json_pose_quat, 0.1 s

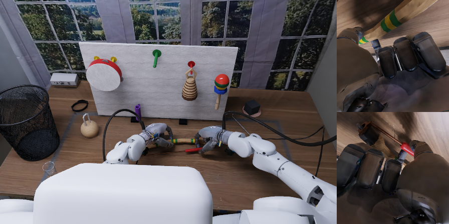R 546 -170 23, -6 26 -96, -99 -16 2, 10, tips -40 -159 223, -38 -177 223, -17 -149 123, 4 -150 118, 19 -160 112. L 591 -53 23, 5 -43 -90, 99 12 0, 15, tips -65 148 221, -65 173 222, -34 144 125, -13 145 122, 3 152 114. Camera -144 -37 954, 71 0 -71, 0 -100 0
{"right": {"position": [0.546, -0.170, 0.023], "rotation": [0.078, -0.753, 0.644, 0.109], "gripper": 0.010, "thumb": [-0.040, -0.159, 0.223], "index": [-0.038, -0.177, 0.223], "middle": [-0.017, -0.149, 0.123], "ring": [0.004, -0.150, 0.118], "little": [0.019, -0.160, 0.112]}, "left": {"position": [0.591, -0.053, 0.023], "rotation": [0.168, 0.645, 0.730, -0.149], "gripper": 0.015, "thumb": [-0.065, 0.148, 0.221], "index": [-0.065, 0.173, 0.222], "middle": [-0.034, 0.144, 0.125], "ring": [-0.013, 0.145, 0.122], "little": [0.003, 0.152, 0.114]}}

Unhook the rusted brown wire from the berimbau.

{"right": {"position": [0.543, -0.176, 0.022], "rotation": [0.074, -0.760, 0.636, 0.110], "gripper": 0.000}, "left": {"position": [0.593, -0.051, 0.023], "rotation": [0.168, 0.644, 0.731, -0.148], "gripper": 0.000, "index": [-0.065, 0.172, 0.222], "little": [0.003, 0.153, 0.113]}}
